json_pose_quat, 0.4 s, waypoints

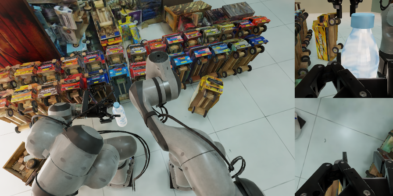R 248 -2 364, 0 0 -100, 78 63 0, 50. L 217 186 314, 10 -99 -9, -100 -10 -1, 60. Camera -155 21 1142, 48 2 -88, 4 -100 0
{"right": {"position": [0.248, -0.002, 0.364], "rotation": [0.000, -0.430, -0.903, -0.003], "gripper": 0.050}, "left": {"position": [0.217, 0.186, 0.314], "rotation": [0.452, 0.546, -0.497, 0.501], "gripper": 0.060}}

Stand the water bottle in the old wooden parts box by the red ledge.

{"right": {"position": [0.258, -0.034, 0.378], "rotation": [0.000, -0.429, -0.903, 0.001]}, "left": {"position": [0.197, 0.227, 0.351], "rotation": [0.456, 0.544, -0.494, 0.502], "gripper": 0.021}}
